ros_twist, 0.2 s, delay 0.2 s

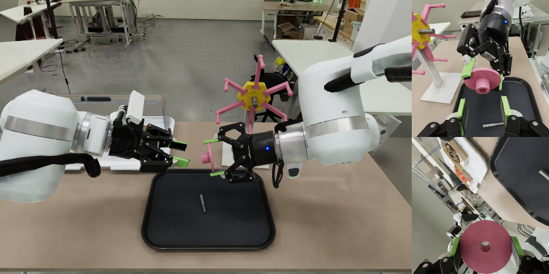R 379 -7 174, 17 91 -37, -67 -18 -72, 74. L 369 58 194, 10 -92 -37, -100 -9 -4, 52. Camera -56 14 581, 79 -2 -62, -1 -100 2

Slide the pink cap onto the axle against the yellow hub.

right_twist: {linear: {x: 0.000, y: 0.000, z: 0.000}, angular: {x: 0.00, y: 0.00, z: 0.00}}
right_gripper: {position: 0.034}
left_twist: {linear: {x: 0.020, y: -0.061, z: -0.027}, angular: {x: 0.00, y: 0.00, z: 0.00}}
left_gripper: {position: 0.052}
